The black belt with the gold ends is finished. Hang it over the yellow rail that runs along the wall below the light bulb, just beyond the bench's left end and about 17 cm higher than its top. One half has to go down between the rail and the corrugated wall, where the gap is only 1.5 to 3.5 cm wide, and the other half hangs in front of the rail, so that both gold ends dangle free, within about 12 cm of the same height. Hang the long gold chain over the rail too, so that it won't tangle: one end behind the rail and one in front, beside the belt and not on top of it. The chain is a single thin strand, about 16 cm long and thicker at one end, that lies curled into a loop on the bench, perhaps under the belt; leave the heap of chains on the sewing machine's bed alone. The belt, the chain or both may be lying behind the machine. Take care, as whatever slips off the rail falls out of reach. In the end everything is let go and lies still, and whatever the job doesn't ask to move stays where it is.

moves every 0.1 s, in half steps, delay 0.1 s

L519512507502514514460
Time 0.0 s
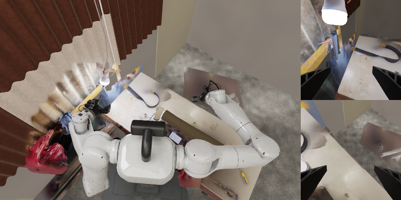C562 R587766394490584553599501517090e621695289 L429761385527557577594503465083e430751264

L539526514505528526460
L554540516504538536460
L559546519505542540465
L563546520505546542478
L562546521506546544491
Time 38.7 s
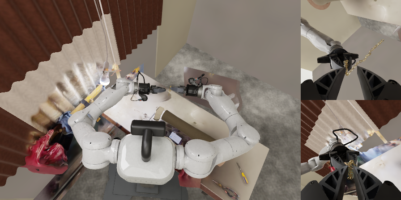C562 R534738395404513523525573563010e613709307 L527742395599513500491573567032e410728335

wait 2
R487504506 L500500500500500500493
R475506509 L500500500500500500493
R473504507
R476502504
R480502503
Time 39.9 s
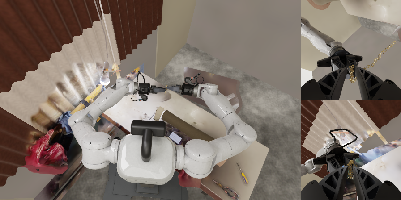C562 R527739397404514524526573563010e611711309 L527742395599513500491573567026e410728335

R485498498
R487498499
R489498499
R493500498
R495498497 L500500500500500500492
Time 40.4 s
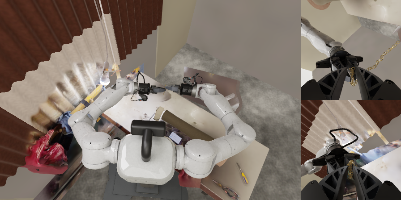C562 R526739397404514524526573563010e611711310 L527742395599513500491573567026e410728335

R495500497 L500500500500500500492
R496500499 L500500500500500500486
L500500500500500500488
L500500500500500500490
L501500498500500500492
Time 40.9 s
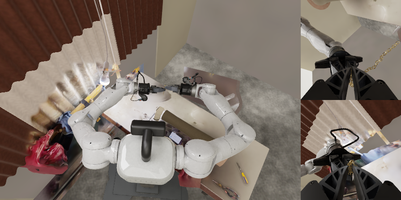C562 R525739397404513523525573563010e611711310 L527742395599513500490573567010e410728335

L501500498500500500495
L501500498500500500495
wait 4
R500500500500500500518
R500500500500500500518
R500500500500500500514
hold
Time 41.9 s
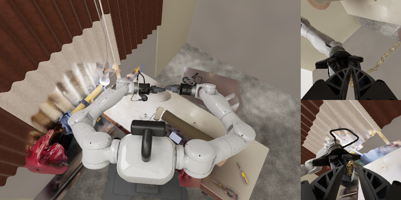C562 R525739397404513523525573563027e611711310 L527742395599513500491573567010e410728334

hold
hold
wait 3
R521498494
R541494489
R563494487
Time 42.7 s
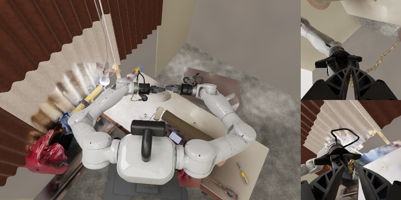C562 R529739396404513523525573564027e612710308 L527742395599513500490573567010e410728334

R574492484
R594490481 L498500507499498502491
R606486478 L493502512497494505491
R589490484 L485500527498486509491
R563494489 L478500533497480511491
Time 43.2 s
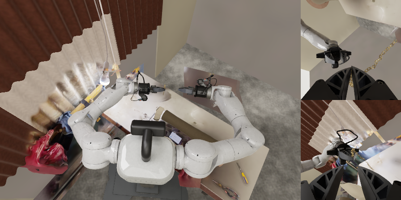C562 R550736391404513523525573564027e616705302 L526743398599517505484574565010e409728334

R529498494 L467502540492474517491
R512498499 L461504546491470519491
L443500551490462523491
L431502550487456528491
L413498540487454528491
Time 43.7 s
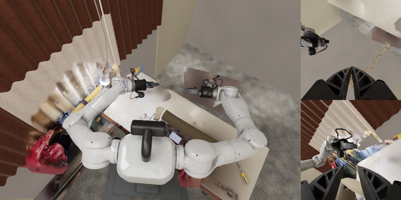C562 R554736390404513524526573563027e617704301 L514745410587538532451574547010e403726330

L405494532487454530491
L390494515487454530491
L383486505489456528491
L370488487489458528491
L365488474489458528491
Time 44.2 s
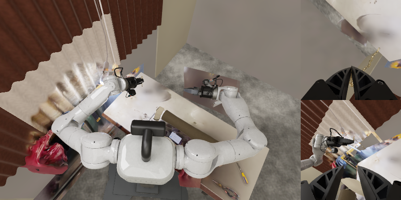C562 R554735390404513523526573563027e617704301 L486744414555562555421561510010e393718323

L363488460489462528491
L362488450490464525491e449442441
L362490442492466525491e448428429
L366498433490468523491
L366500426490470523491
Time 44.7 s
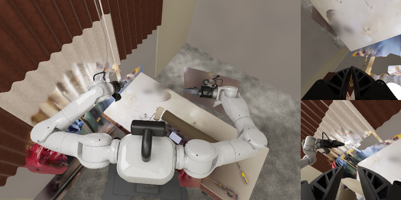C562 R554735390404513523525573563027e617704301 L452742401522576561413543478010e381698307

L367498422490472523491
L368500418490474523491
L364500417492474523491
L364496425492474523491e550356408
L369492436492472523491
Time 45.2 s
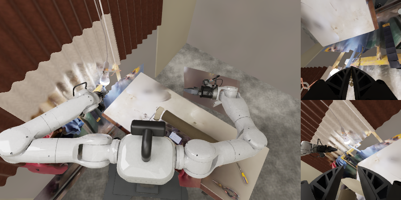C562 R554735390404513523525573563027e617704301 L421742382495583556415526454010e380661287

L378494454493472521491
L386494469493472519491
L392494490493472519491
L401496500492474517491
L423500513493480514491
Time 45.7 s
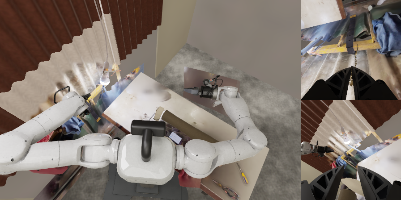C562 R554735390404513523525573563027e617704301 L393741375469584545426508434010e386650280

L435500520495482512491
L452502521496486509491
L462500521498488507491
L477502515497494505491
L486500510499496502491
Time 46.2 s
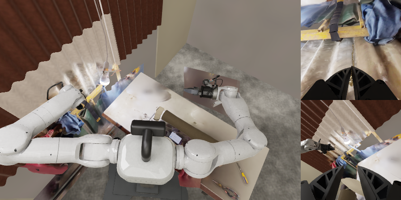C562 R554735390404513523525573563027e617704301 L380741379458582538434501425010e384653286

L495500505
hold
hold
hold
hold
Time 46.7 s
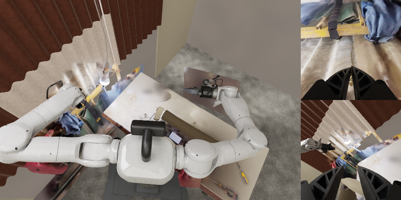C562 R554735390404513523525573563027e617704301 L380742380457582538434500425010e383654288

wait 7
L500518500
L500538500
L501552498
L501554498
L501556498
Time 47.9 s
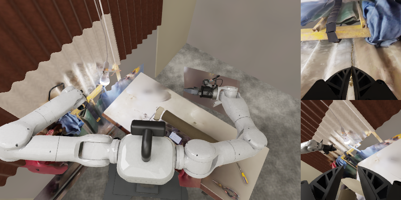C562 R554735390404513523525573563027e617704301 L380749381456582538435500424010e381658291

L503556497
L507558494
L510560491
L517566485
L524568481
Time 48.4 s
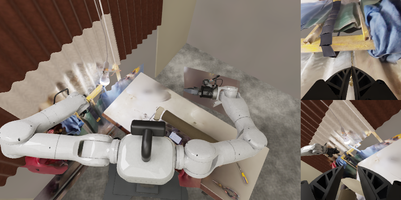C562 R554735390404513523525573563027e617704301 L381763380456581538435501424010e379665296

L533560475
L542550470
L530528480
L524528483
L521528484
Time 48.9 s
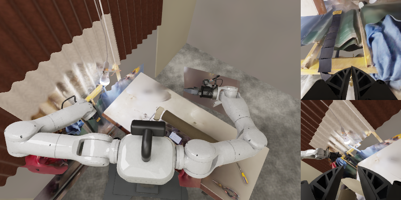C562 R554735390404513523525573563027e617704301 L387773375456581538435500424010e377674298

L521526484
L514524490
L509524495
L507524494
L503516495
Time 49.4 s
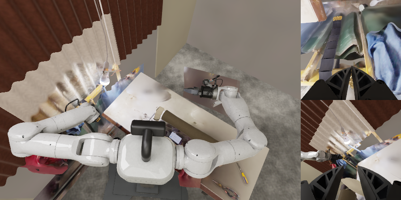C562 R554735390404513523525573563027e617704301 L390779373457582538435500424010e376679299

L501514496
L501512498
L503514497
L501512498
L501512496
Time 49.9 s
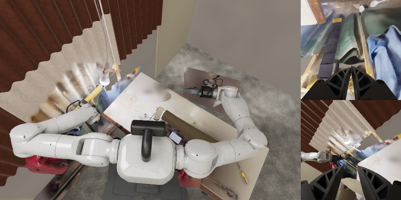C562 R554735390404513523525573563027e617704301 L390781373457582538435500424010e376682299

L501512498
L501510498
L501506498
hold
hold
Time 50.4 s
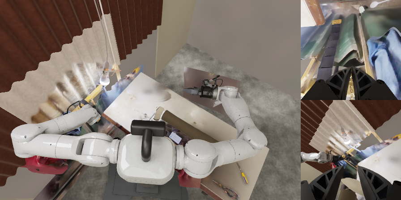C562 R554735390404513523525573563027e617704301 L390783373457582538435500424010e376683299

hold
hold
hold
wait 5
L500500500500500500519
L500500500500500500519
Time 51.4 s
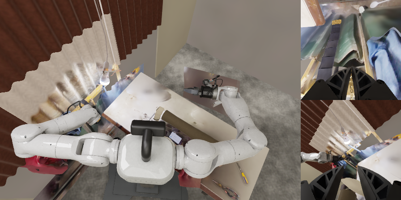C562 R554735390404513523525573563027e617704301 L390783373457582538434500424013e376683299

L500500500500500500515
hold
hold
hold
hold
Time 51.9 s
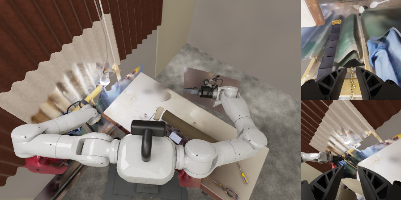C562 R554735390404513523525573563027e617704301 L390783373457582538434500424027e376682299

L510480491
L521462484
L526442483
L526434483
L528418482
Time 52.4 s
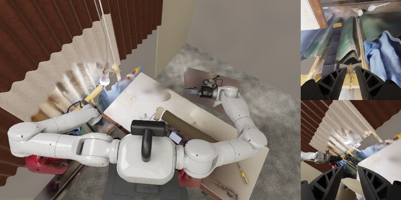C562 R554735390404513523525573563027e617704301 L395774368457583537435500424027e377675298

L530406481
L522418490
L515438496
L508466500
L503484503
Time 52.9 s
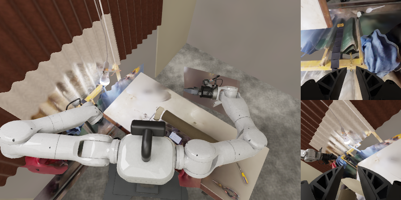C562 R554735390404513523525573563027e617704301 L400759364457582537435500424027e380663295

L501494502
L502496501
hold
hold
hold
hold
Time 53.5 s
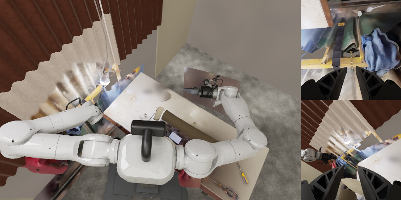C562 R554735390404513523525573563027e617704301 L400758364457582537434500424027e380662294

hold
hold
hold
hold
hold
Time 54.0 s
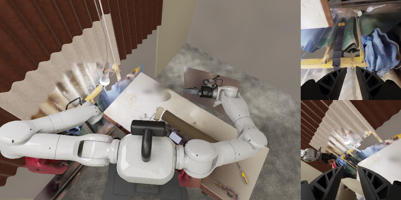C562 R554735390404513523525573563027e617704301 L400758364457582538434500424027e380662294

hold
hold
hold
hold
hold
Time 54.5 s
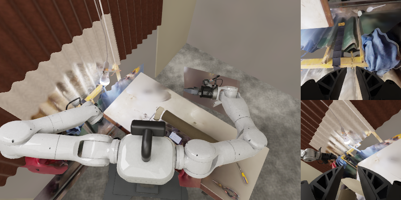C562 R554735390404513523525573563027e617704301 L400758364457582538434500424027e380662294

done
